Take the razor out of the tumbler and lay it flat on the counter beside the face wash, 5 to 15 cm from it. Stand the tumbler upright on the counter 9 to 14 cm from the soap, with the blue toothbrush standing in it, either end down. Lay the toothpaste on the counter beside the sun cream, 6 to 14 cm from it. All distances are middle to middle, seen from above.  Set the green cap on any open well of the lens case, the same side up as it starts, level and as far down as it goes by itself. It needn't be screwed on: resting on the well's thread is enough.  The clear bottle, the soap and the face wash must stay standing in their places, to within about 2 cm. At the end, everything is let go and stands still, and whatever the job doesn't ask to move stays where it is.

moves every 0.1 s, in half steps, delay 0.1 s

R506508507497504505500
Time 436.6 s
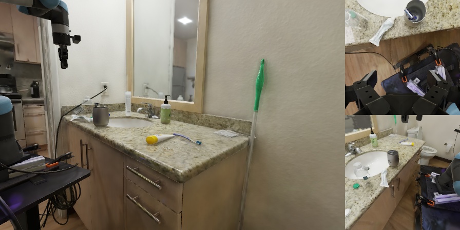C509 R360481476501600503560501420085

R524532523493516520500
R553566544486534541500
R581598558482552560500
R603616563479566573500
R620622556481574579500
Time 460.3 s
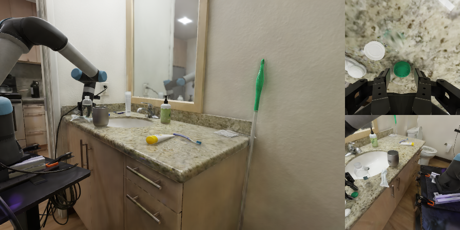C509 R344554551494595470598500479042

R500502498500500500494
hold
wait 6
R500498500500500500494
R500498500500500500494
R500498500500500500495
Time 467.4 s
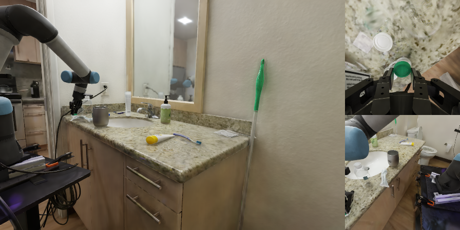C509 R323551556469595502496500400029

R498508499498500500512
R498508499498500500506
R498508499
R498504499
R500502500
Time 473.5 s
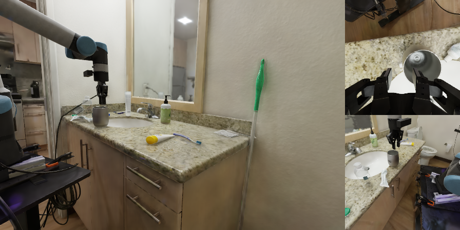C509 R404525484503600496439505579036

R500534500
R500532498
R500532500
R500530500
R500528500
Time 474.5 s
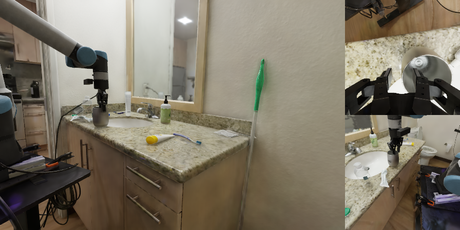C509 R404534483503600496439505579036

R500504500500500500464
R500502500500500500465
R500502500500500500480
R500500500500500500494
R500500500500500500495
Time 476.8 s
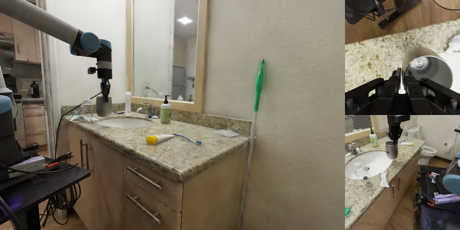C509 R409520484502600495445505583005

hold
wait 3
R516498506502504500495
R560492518502518500495
R624490533500538500495
R686494542500558500495
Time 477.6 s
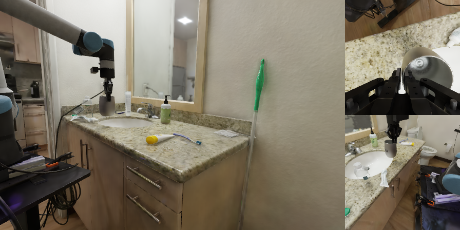C509 R415519486502600496450505587005

R727510540500568500495
R746526526500574500495
R742544511499572502495
R720556496499566502495
R674556487499554502495
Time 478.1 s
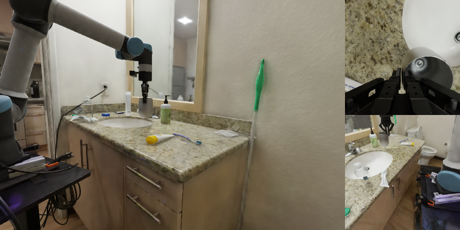C509 R466523492500600495501505600005

R612544486500536500495
R548524492500516500495
R510510499
R498504500
R498504500
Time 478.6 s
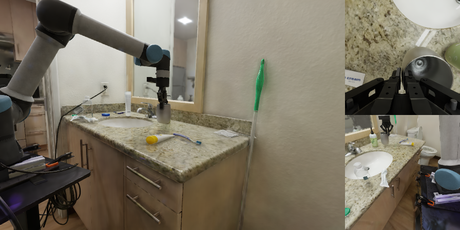C509 R485529490499600495521505598005

R498504500
R498504500
R498504500
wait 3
R498506500
R498510500
R500518500
R500524500
R500524500
R500522500
R500514500
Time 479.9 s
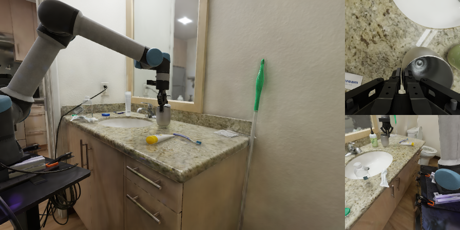C509 R485533490499600495521505598005

R500510500
R500506500500500500529
R500504502500500500529
R500502500500500500529
R500502500500500500517
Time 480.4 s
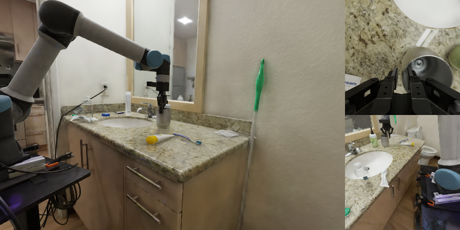C509 R485535490499600495521505598023

R500490500500500500506
R500478500
R490452502501498504500
R481434505503496505500
R465424509506492509500
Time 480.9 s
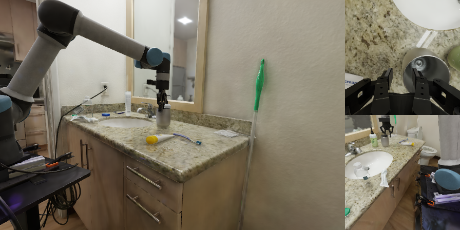C509 R483529490496600495520505598034

R453430510507488513500
R457446509507488511528
R467458506504492509528
R484476504503496503526
R492484502500498502514
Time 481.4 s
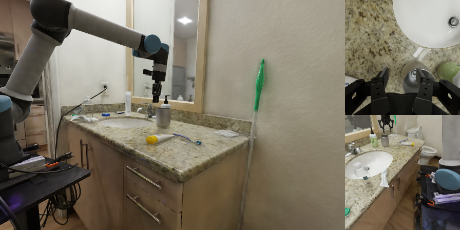C509 R475520492489599498513503599054

R500492502
R500492500
R502492500
R500492500
R500494500
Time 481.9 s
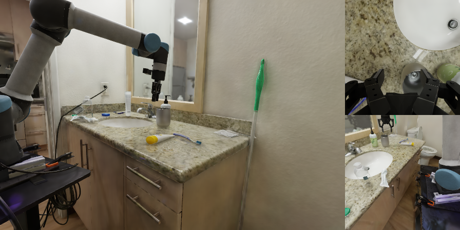C509 R475519492488599499512503599062

hold
hold
hold
R486502510
R445512537
R382526571502498500500
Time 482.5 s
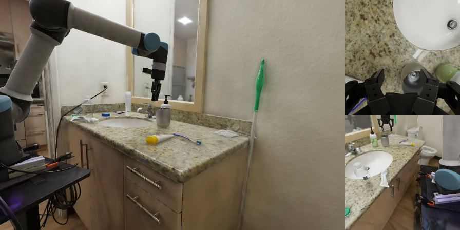C509 R473519493489599499512503599062

R318538596504498501500
R266548601505496503500
R230556589503496505500
R209564565503496505500
R208566535503496505500
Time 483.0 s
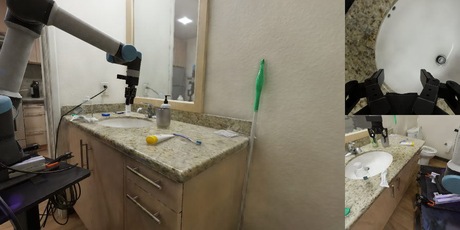C509 R427528512487599500510501600062

R227564505501496506500
R263556484500496506500
R317544476
R383530478
R448516489
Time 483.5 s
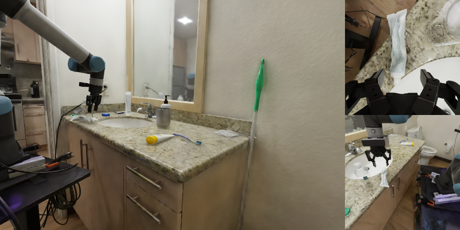C509 R374541512483599501507500600062

R487506497
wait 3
R498506499500498502500
R498512499
R496522499500496502500
R496528499500494500500
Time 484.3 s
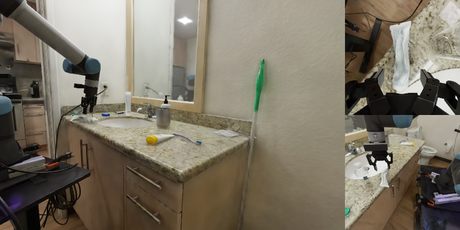C509 R370543512483598501506500600062

R496532499
R496532499
R496534499
R493534498
R494530500
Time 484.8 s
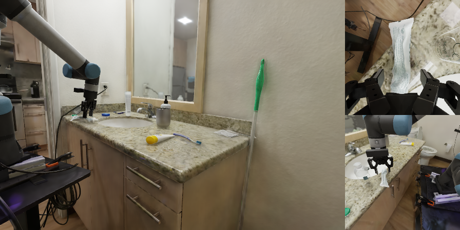C509 R369550512483599501504500600062

R494528500
R496520499
R497516497
R498508499
R500506498
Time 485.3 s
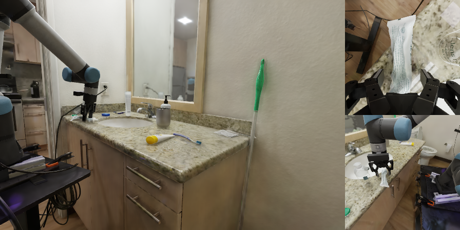C509 R368554512483599501504500600062

R500504500498500500460
R500502500498500500460
R500502500500500500460
R500500500500500500460
R500500500500500500469
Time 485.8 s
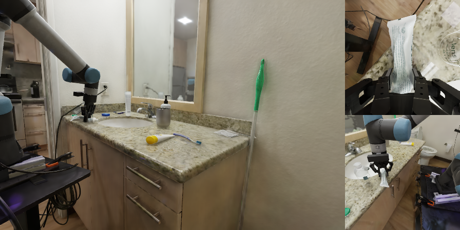C509 R368554512483598501504500600030

R500500498498500500471
R502500500500500500471
R502500500500500500471
hold
hold
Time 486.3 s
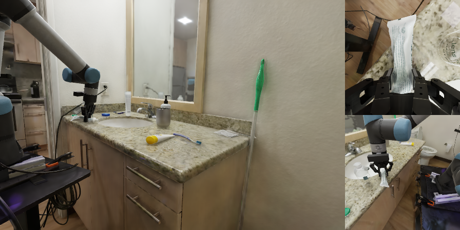C509 R368554512483598501504500600029

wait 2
R502490500
R504482499
R515460494500504500490
R526444489500510500490
R540434480502516500490
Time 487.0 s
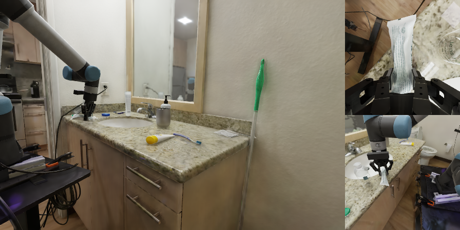C509 R369550511482598500505501600029

R546438476502520500490
R538454478502518500490
R527466485500514500490
R513482493500506500490
R508490498
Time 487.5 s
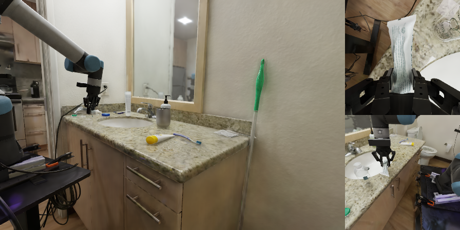C509 R377540506482598502517501599029

R502496501
R502496501
R502496501
R502496501
R502496501
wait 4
R514500499500506500490
R552502493500524498490
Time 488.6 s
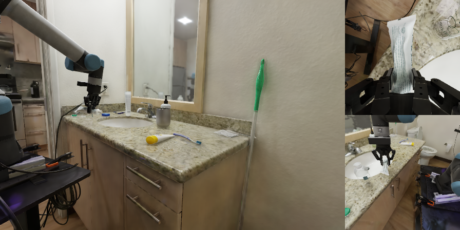C509 R378539506482598503518500598029

R609506481500548498490
R661510461500572498490
R704514434500590498490
R726514406500602498490
R738516374500610500490
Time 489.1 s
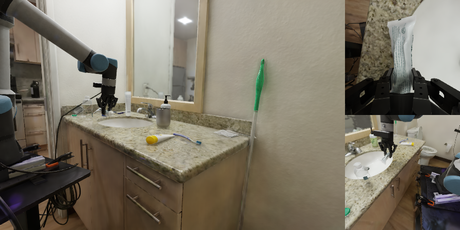C509 R408540498487599510561500579029

R729516347500612502490
R712518327500610502490
R682516322500602502490
R645516333502586500490
R605512362502568500490
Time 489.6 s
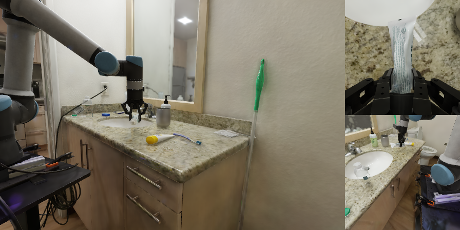C509 R456543462499599517600500508029

R562510410502542500490
R525508461500520502490
R506506490
R500504500
R498504500
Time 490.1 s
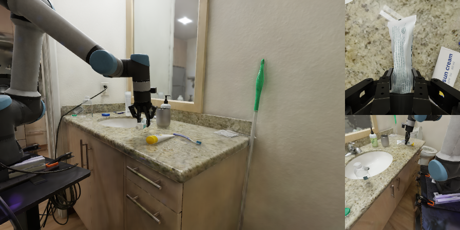C509 R467544447503598517598500483029

R498504500
R498504500
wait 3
R500508500
R500512500
R500520502
R498526500
R498532500
R498532500
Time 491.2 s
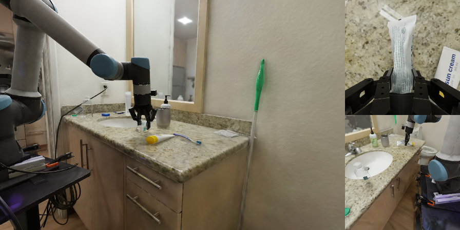C509 R467548447503598517598500482029

R498528500
R498524500
R498518500
R500512500
R498508500500498500515
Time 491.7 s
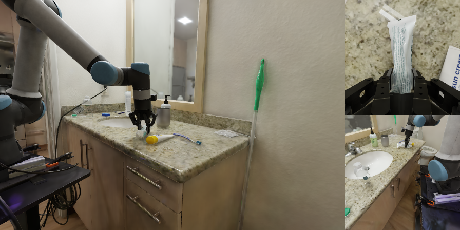C509 R467553447503598517598500482029

R498504500500498500515
R498504500500500500515
R498502500500500500509
R498490500
R500476500
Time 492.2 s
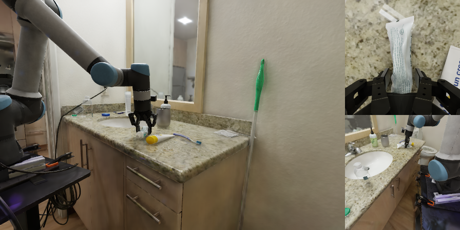C509 R467554447503598517599500483044

R512450497504496501500
R523432494506494500500
R548420488515486502500
R566418483519482503500
R578424480524478504500
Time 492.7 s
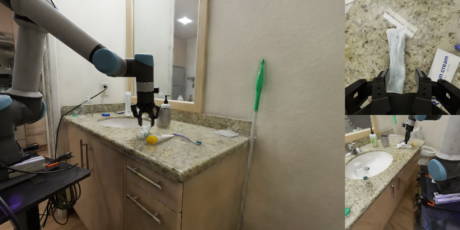C509 R472542446500597523599503489044

R576432481522478505500
R558452485517482502490
R543466489513488501490
R519484493506496500491
R509492496
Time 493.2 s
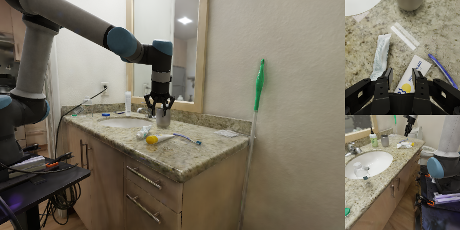C509 R485531443494593536600506503034

hold
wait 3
R506498499500498500500
R518500498503492503500
R536504495508484506500
R552508493515476509500
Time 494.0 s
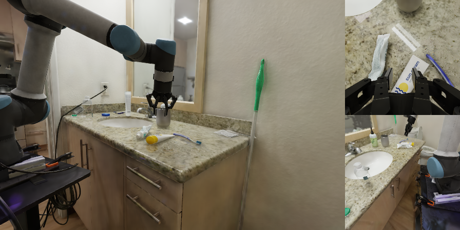C509 R487530442491593537600507506034

R564512490519470512500
R573514486524466513500
R576520483528464512500
R576522481534464510500
R571526480535466510500
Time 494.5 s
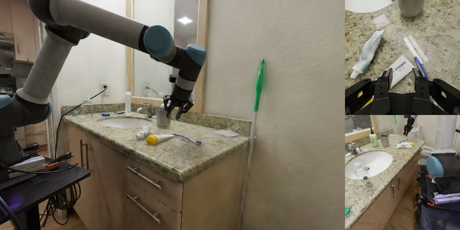C509 R503533439471582549593512535034

R565528479537470507500
R557530479536476505500
R547526482533480502500
R539522484529484501500
R528518489523488500500
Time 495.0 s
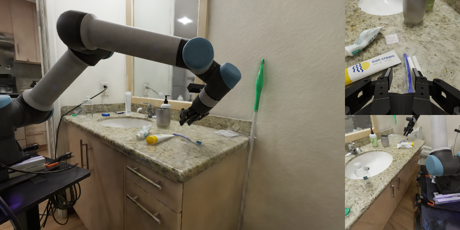C509 R515538435458567561585504553034

R516514492515494500500
R507508496506498500500
hold
hold
hold
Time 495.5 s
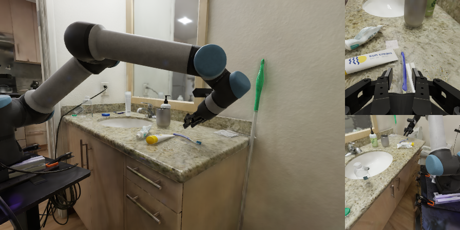C509 R518540434456562565583500556034

hold
R500508500
R502512501500498500500
R502522501500496500500
R504528501500494500500
R504532501500494500500
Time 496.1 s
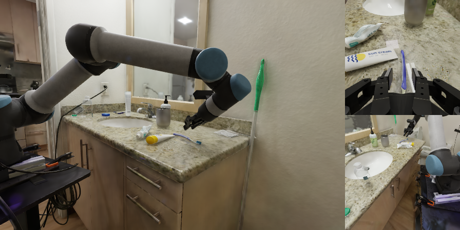C509 R518543434455561565582500557034

R507532502500492500500
R503532503500494500500
R503532503
R500530502
R500530502
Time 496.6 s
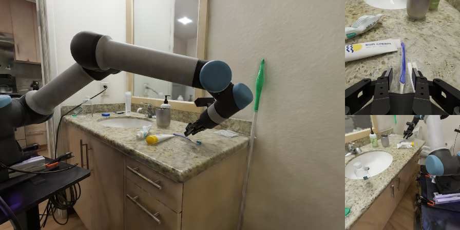C509 R519550434453561563580500560034

R499522502
R499516502
R497508503
R497506503
R497504503500498502466
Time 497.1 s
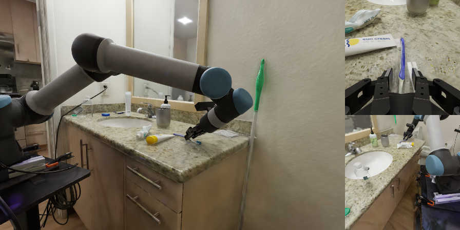C509 R519553434453561563580499560034

R499500502500498500466
R499500502498498500467
R499500502498498500482
R499500502500500500488
R499500502500500500488
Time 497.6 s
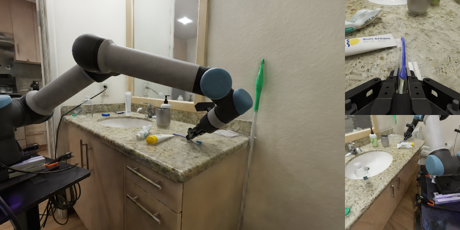C509 R519554434452561562579500561011

R500500502500500500488
hold
hold
hold
hold
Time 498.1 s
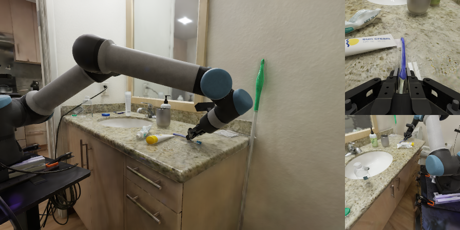C509 R519554434452561563579500561011

R498484500
R498470500
R495436512494498493490
R491410523489498488490
R483390546479496481490
R475388558473496476490
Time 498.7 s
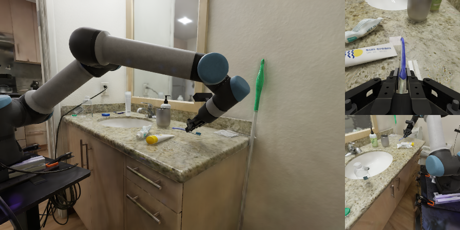C509 R518543437454566559579500562011

R472388569468494471490
R470388569469494469490
R470388569467494469490
R468388570467494469490
R472390567468494471490
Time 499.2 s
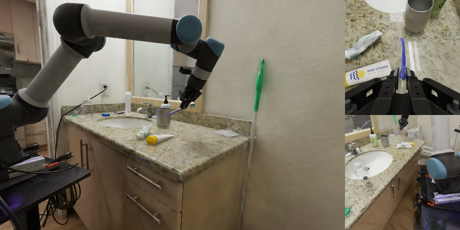C509 R511517453470588536575498566011

R471396565470494472490
R479420549478496479490
R484440535485496483490
R493468514494498491490
R496480507
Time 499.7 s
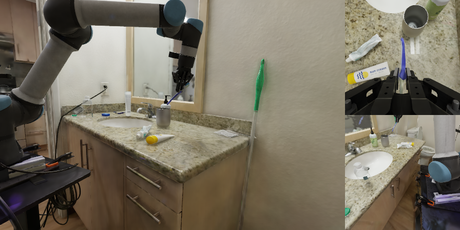C509 R507503463482596521572498569011

R500492500
R500492500
R500492500
R500492500
R500494500
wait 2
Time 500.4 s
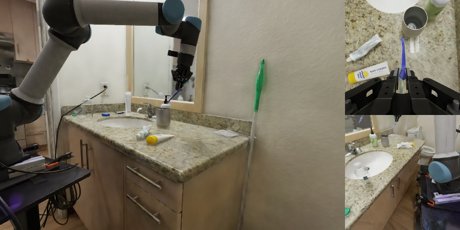C509 R507501464483596520572498569011

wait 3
R494502516493498498490
R476508562478494487490
R455510615460490471490
R437504650452488458490
R436492646458492455490
R451488607473494466490
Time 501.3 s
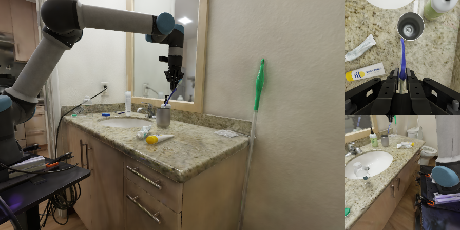C509 R497501487505600494568501574011

R473494550487498483490
R493502512497500495490
R498504499
R500504500
R498504499
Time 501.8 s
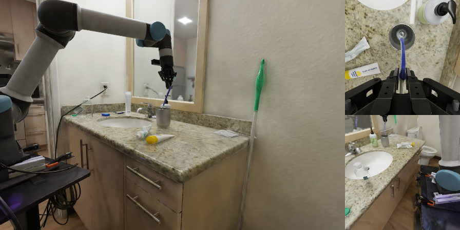C509 R494500493513598489568499574011

R500506500
R500504500
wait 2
R500508500
R500514502
R500526502
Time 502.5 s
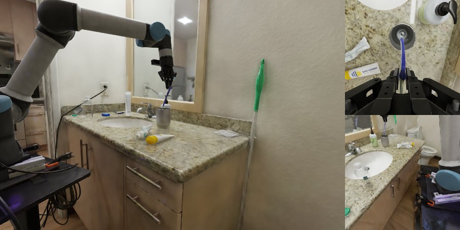C509 R494500493513598489568500574011

R499532502
R497538503
R497538503
R499526502
R499526502
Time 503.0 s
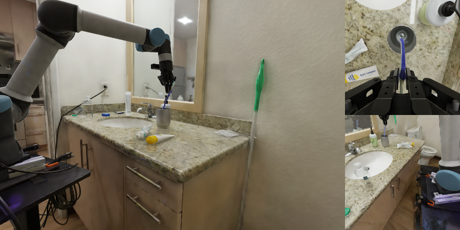C509 R494506494513598489568499574011

R497530503
R497528503
R497528503
R497530503
R497528503
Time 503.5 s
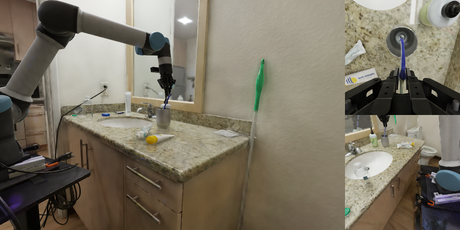C509 R493512494513598489568499574011

R499528502
R497530503
R499528502
R497528503
R497532503
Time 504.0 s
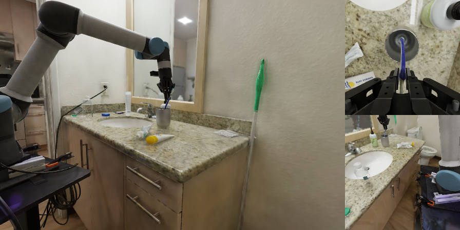C509 R493516495513598489568499574011

R496528501
R499528502
R499530502
R497536503
R496532501
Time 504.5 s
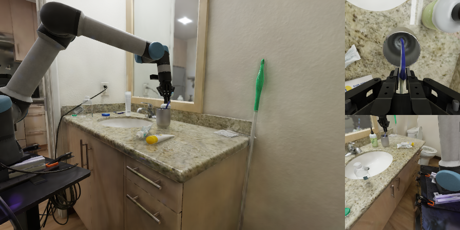C509 R492522495513598489568499574011

R498524500
R498520500
R500514500499500502519
R500510500499500502519
R500508500499500502519
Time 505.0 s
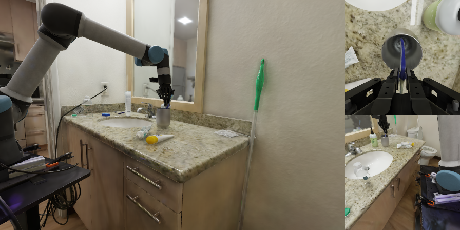C509 R492525495513598488568500574020

R500506500500500500509
R498496500
R497484503
R491458506
R488438511
